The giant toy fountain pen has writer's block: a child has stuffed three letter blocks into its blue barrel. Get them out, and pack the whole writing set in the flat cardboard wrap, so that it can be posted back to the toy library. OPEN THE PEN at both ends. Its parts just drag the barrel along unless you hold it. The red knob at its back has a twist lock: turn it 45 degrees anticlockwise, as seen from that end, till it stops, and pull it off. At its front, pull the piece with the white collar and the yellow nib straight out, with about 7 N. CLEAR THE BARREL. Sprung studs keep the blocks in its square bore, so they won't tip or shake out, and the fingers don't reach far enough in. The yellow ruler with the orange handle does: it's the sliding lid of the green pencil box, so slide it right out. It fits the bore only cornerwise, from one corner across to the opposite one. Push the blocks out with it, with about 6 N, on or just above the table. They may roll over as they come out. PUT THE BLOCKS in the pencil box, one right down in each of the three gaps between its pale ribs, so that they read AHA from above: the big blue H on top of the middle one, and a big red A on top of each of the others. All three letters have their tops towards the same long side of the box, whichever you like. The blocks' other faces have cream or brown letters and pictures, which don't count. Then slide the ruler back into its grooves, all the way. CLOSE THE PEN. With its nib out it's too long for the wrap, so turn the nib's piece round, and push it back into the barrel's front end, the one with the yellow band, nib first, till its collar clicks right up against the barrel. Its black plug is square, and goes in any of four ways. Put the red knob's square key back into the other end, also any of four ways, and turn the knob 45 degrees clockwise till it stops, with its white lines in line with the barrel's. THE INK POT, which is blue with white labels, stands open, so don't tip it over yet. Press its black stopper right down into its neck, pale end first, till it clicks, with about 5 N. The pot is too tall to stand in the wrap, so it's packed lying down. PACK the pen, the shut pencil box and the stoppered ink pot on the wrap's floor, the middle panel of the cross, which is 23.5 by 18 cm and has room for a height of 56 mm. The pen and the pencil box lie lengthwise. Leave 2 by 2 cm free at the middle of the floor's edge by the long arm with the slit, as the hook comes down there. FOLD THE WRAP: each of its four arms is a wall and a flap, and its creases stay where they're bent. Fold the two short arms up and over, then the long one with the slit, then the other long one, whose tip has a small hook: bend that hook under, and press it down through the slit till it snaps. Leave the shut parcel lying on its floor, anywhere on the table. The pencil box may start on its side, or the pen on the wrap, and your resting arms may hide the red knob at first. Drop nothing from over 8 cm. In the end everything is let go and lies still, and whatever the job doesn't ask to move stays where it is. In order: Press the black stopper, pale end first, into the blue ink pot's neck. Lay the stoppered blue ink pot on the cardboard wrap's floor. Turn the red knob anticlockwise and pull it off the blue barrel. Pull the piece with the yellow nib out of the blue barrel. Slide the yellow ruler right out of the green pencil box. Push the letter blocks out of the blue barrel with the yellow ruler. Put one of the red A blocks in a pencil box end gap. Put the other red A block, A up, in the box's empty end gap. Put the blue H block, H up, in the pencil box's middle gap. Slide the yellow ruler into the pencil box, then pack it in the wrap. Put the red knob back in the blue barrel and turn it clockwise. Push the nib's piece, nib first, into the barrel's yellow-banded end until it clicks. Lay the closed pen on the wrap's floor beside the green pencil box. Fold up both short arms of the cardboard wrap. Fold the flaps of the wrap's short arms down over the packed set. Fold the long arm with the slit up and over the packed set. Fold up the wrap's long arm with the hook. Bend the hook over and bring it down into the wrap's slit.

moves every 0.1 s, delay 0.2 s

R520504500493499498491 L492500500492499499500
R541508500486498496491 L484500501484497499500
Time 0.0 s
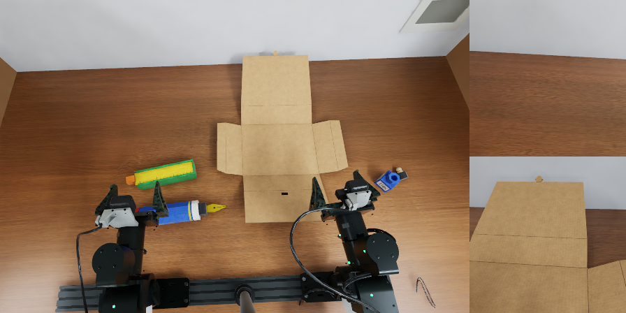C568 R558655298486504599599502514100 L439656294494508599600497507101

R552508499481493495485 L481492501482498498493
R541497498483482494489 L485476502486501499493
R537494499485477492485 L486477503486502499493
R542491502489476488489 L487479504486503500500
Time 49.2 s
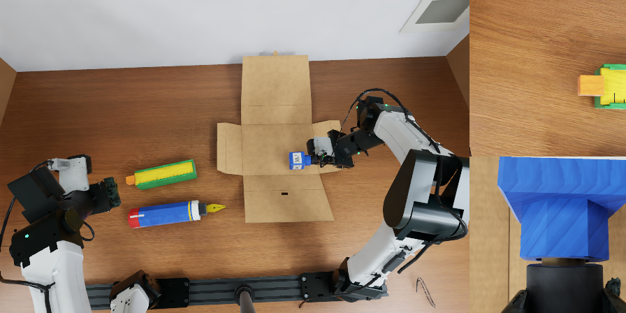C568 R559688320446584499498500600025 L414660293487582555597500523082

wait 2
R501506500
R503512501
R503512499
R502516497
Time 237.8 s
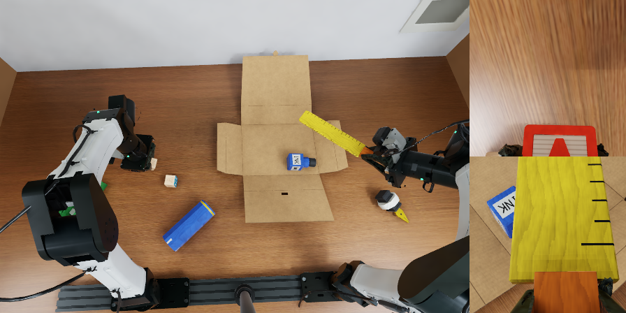C568 R578655312439561551563499577020 L433690319500600500513500599030

L481489513505496533500
L481485518507496533500
L482487517507496533500
L482486518507496534500
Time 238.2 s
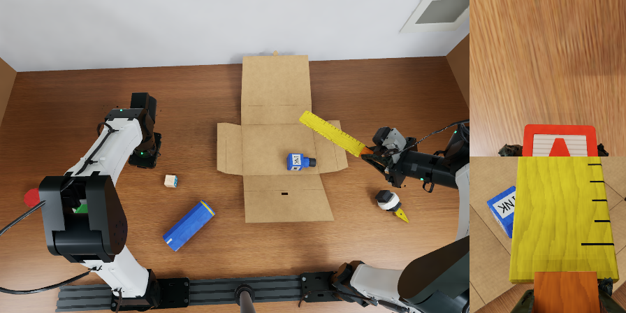C568 R578655312439561551563499577020 L432690322473596503512500599030

L484484518508496534500
L484483518508497534500
L485481516508497534500
L485480515508498534500
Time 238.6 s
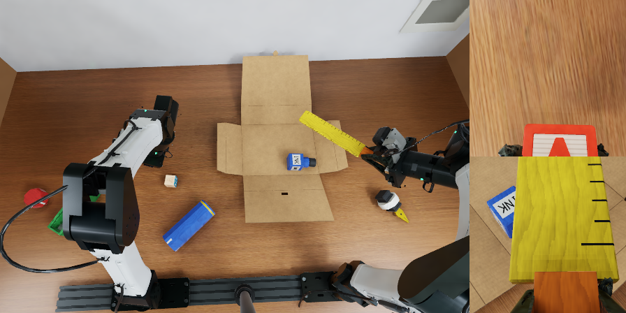C568 R578655312439561551563499577020 L430691324447585504511502599030

L486479516509498534500
L487479515508499534500
L485487520508499528500
L484493523509499521500
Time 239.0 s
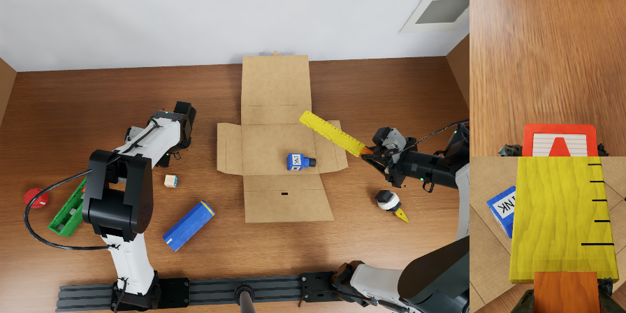C568 R578655312439561551563499577020 L428691326426567505510503599030

L486492520508499514500
L490493513505500510500
L492494508504501508500
L493498505503501507500
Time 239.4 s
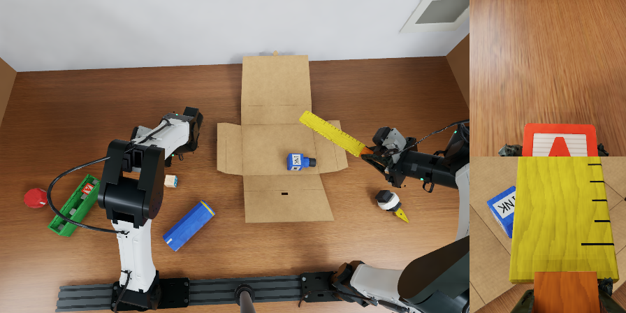C568 R578655312439561551563499577020 L426694329418557506509503600030

L493500501500501507500
L492500497498500507500
L492501498498500507500
L493500499500501507500
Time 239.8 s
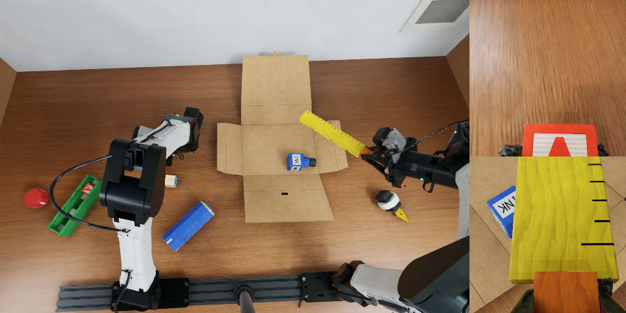C568 R578655312439561551563499577020 L426696330418556508510501600030

L493501501501501506500
L493499500500501506500
L496499499499501505500
L498500498498501504500
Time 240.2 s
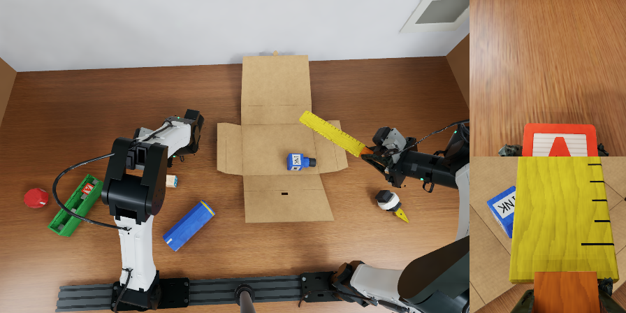C568 R578655312439561551563499577020 L425697330417555508510500600030

L498500498498501504500
L497500498499501504500
L497500499499500504500
L496499498498500504500
L496499499499500503500
L497499499
L497500499
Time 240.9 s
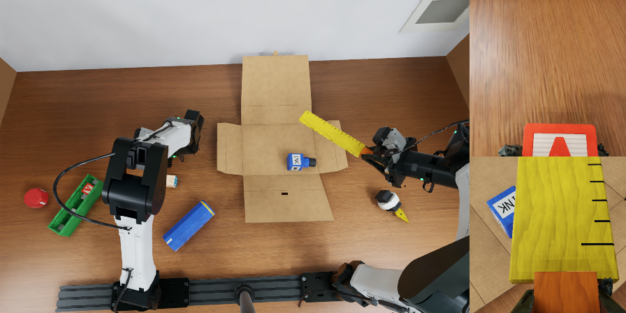C568 R578655312439561551563499577020 L425697330416554508510500600030

L498500499
L498499499499501503500
L498499499
L497500499499500503500
L497500498498500503500
L497499499499500503500
L497499499
L497499499499500503524
L497499499499500503524
L497499499499500503514
L497497500
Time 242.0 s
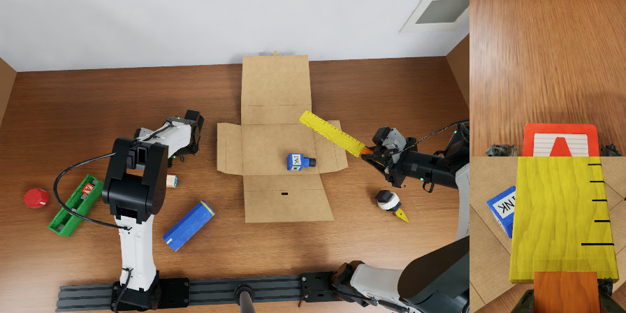C568 R578655312439561551563499577020 L425698330416554508510500600053

L497496500500501503500
L497496500500501503500
L510475503502501502500
L523454506505501501500
L523437510509501500500
L519426515513501499500
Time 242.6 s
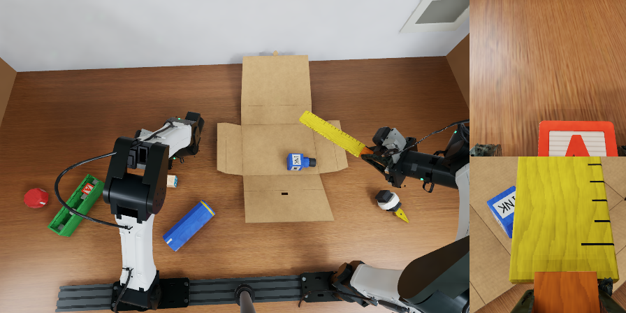C568 R578655312439561551563499577020 L426696327416554504509508599053

L504438512502504497500
L496455511492507496500
L495471507481513494500
L494477505475516494500
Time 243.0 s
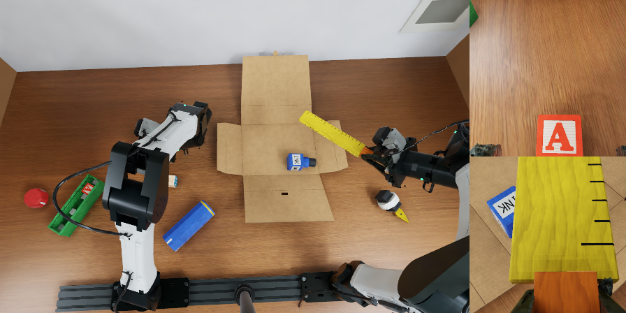C568 R578655312439561551563499577020 L432682330418556506513507599053

L494477505473519493500
L496475506474520492500
L496476506474522491500
L496475506475523490500
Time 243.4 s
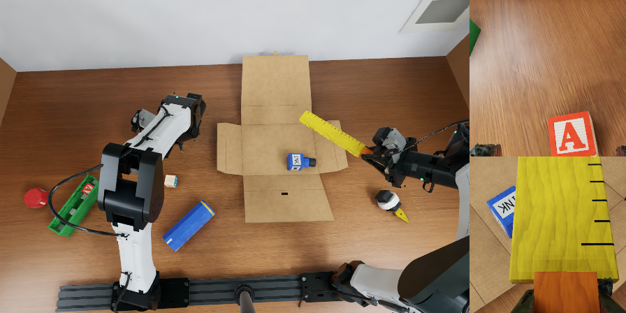C568 R578655312439561551563499577020 L430682329423564499528534590053

L496475506475525490500
L497474506476526489500
L497473506478527489500
L497473506479528489500
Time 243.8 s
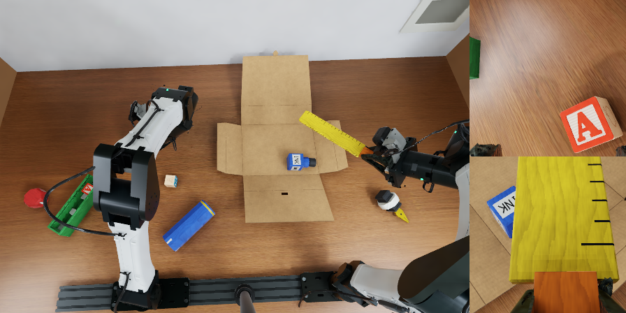C568 R578655312439561551563499577020 L430681330431572494550553568053

L496472506480529488500
L496471506482529488500
L496470506483530488500
L497470505484531488500
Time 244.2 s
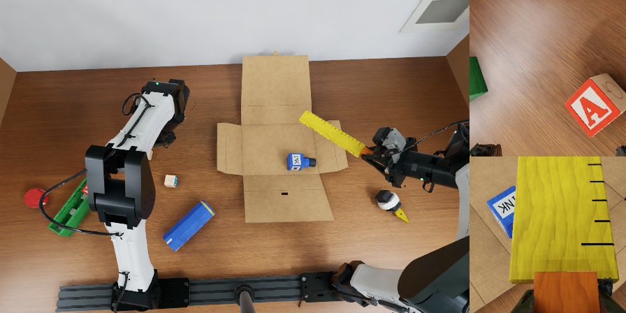C568 R578655312439561551563499577020 L429681330440579490571559538053

L497470506486532487500
L496470506487533487500
L496470505488534487500
L496470505489534487500
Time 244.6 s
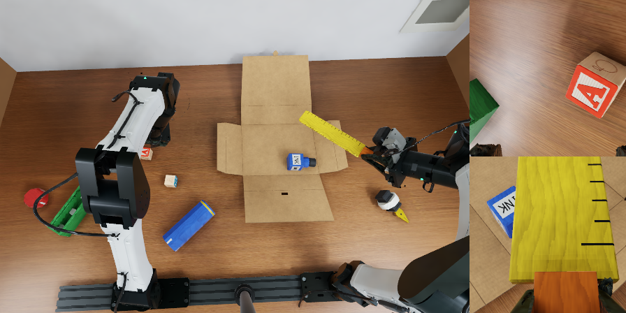C568 R578655312439561551563499577020 L429680330450586488586551505053

L497470505490535487500
L497470506492535487500
L497470505493536487500
L497470505494537487500
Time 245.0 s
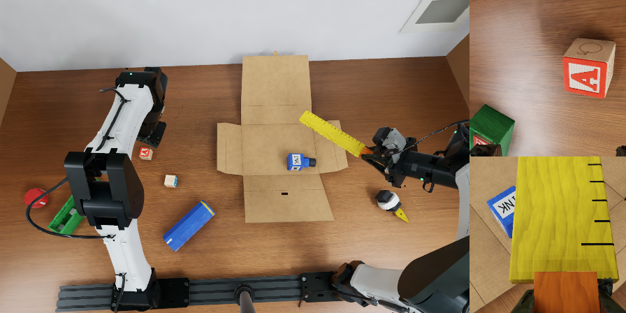C568 R578655312439561551563499577020 L428678330460591488589535471053

L497471505496538487500
L498471505497538487500
L498471507499539488500
L499471509501539488500
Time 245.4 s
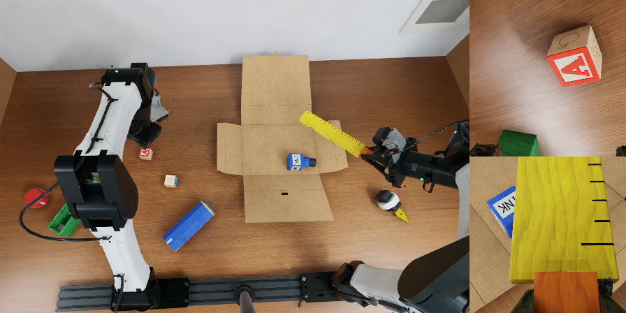C568 R578655312439561551563499577020 L427677330470595488578517440053

L499476505501539488500
L500479500500539488500
L500479500502540488500
L500480500503540488500
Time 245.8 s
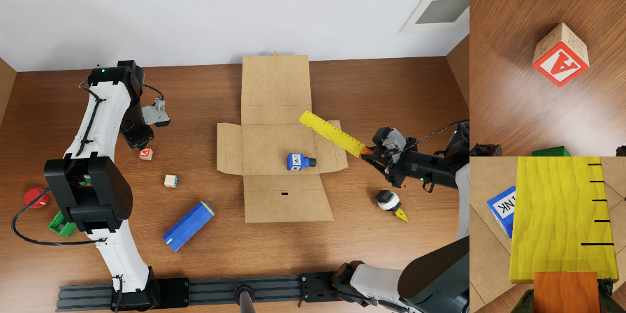C568 R578655312439561551563499577020 L427676330481598491554502416053

L500481500504540489500
L500482500505540489500
L499482500506538491500
L498483500507536491500
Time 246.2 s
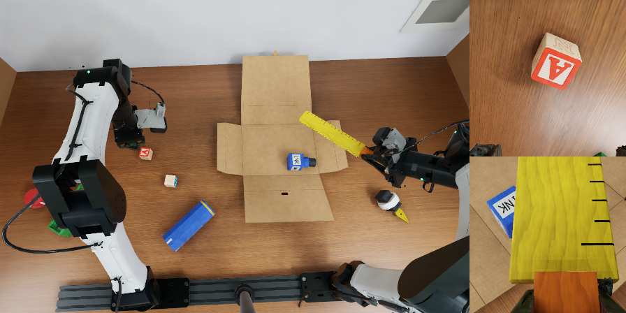C568 R578655312439561551563499577020 L427675330492600495521497402053

L499490500506526494500
L500497500505517497500
L501500498503510499500
L501500497501506500500
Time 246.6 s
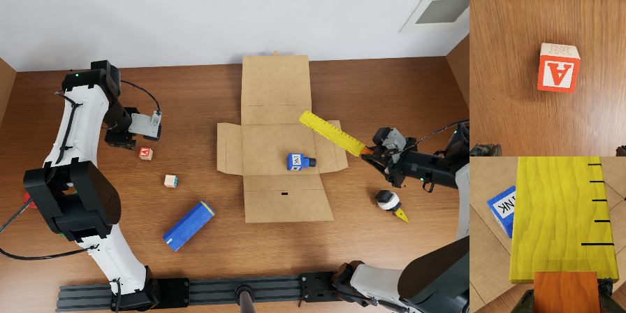C568 R578655312439561551563499577020 L426677330499600498495498400053

L500495498501504500500
L500493500502502500500
L500492500
L500492500
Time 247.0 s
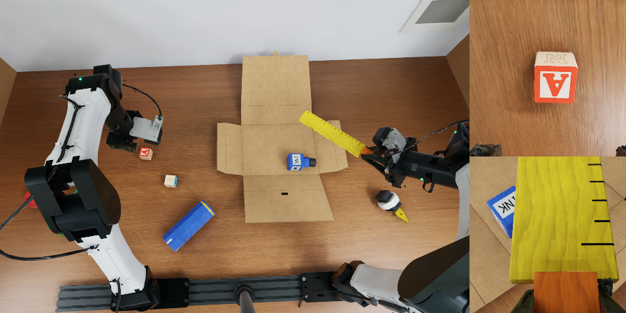C568 R578655312439561551563499577020 L426678330500600498492498400053

L500492500
L500492500
L500492500
L500492500
L500493500
L500493500
L499493500
L499494500
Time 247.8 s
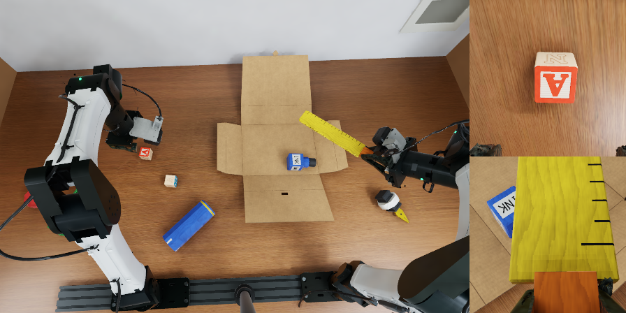C568 R578655312439561551563499577020 L426678330500600498490498400053

L499495500
L499494500
L499494500
L499494500
L499495500
L499494500
L499495500
L499496500
L499496500
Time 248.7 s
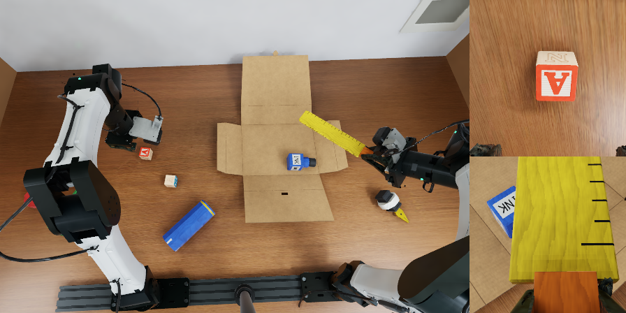C568 R578655312439561551563499577020 L426677330500600498490498401053

L499497500
L499497500
L500498500
hold
hold
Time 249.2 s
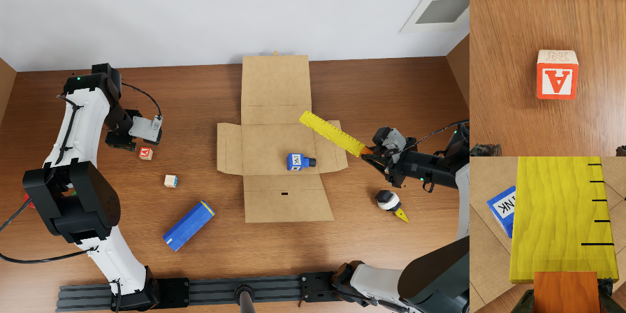C568 R578655312439561551563499577020 L426677330500600499490499401053

hold
L502512500500501500500
L505524499500502500500
L505533498
L505534496498502500500
L504527497
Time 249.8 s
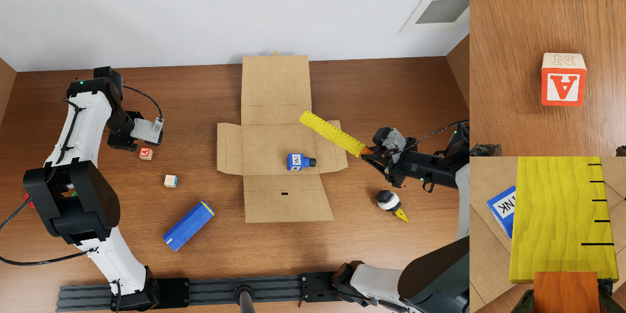C568 R578655312439561551563499577020 L426682330500600501490501401053

L505524496497502500500
L505523497497502500500
L504520498497502500500
L505520498497502500500
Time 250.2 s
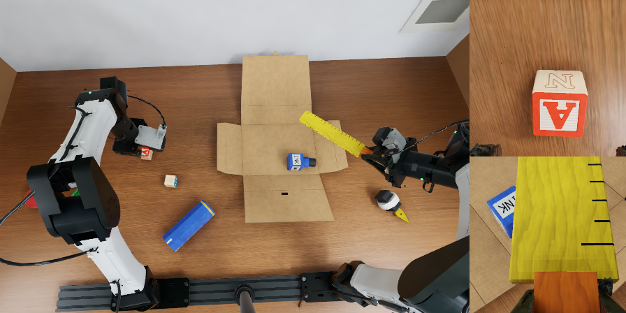C568 R578655312439561551563499577020 L426688330500600502489502401053

L505521498497502500500
L505521497496502500500
L505521496496501500500
L505522497496501500500
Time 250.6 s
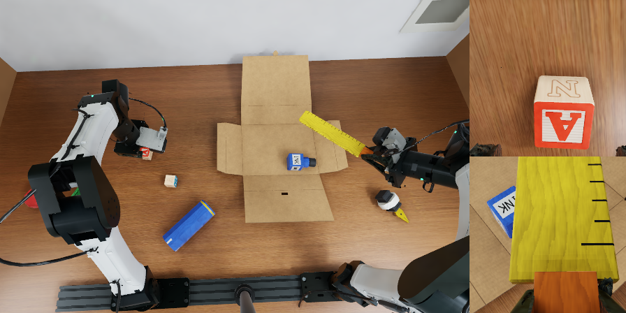C568 R578655312439561551563499577020 L426690330499600503489503401053

L505523496495501500500
L503521496495501500500
L502520496495500500500
L502520496495500500500
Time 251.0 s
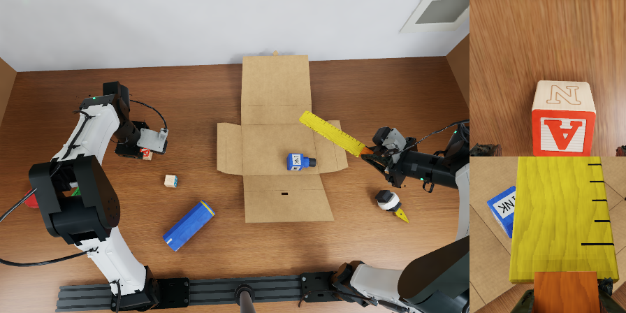C568 R578655312439561551563499577020 L426691330499600504489504401053

L502519496495501500500
L502519495495501500500
L502519495495501499500
L502519495495500499500
